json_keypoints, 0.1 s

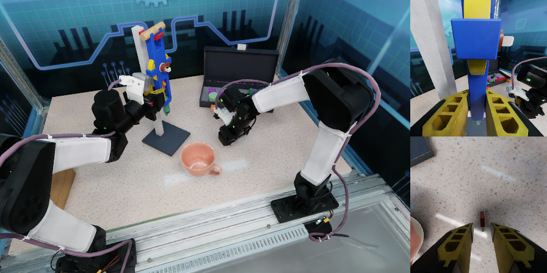R 307 -162 28, 30 16 -94, 41 -91 -2, 30. L 363 60 259, 70 -72 1, -72 -70 0, 22. Camera -225 73 694, 64 -17 -75, -26 -96 0
{"right": {"points": [271.2, -180.6, 140.9, 296.7, -139.2, 28.4, 317.2, -184.6, 27.4]}, "left": {"points": [279.0, 146.5, 256.8, 347.5, 45.8, 258.4, 377.7, 75.0, 258.6]}}

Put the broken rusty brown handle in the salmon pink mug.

{"right": {"points": [275.5, -177.0, 191.8, 309.2, -113.8, 92.2, 326.1, -160.1, 81.4]}, "left": {"points": [279.1, 146.5, 256.8, 355.5, 53.4, 258.5, 369.8, 67.4, 258.6]}}
